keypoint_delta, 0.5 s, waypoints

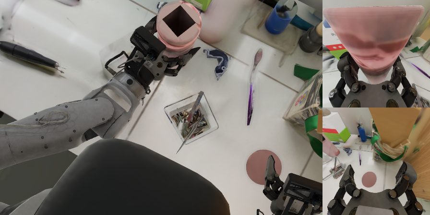R 286 1019 49, 32 30 90, 94 0 -34, 121. L 39 1045 338, 65 7 76, 76 0 -65, 96. Camera 1183, 0 99 16, 100 0 0

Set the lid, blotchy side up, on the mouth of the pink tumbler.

L501502499520496482484497516
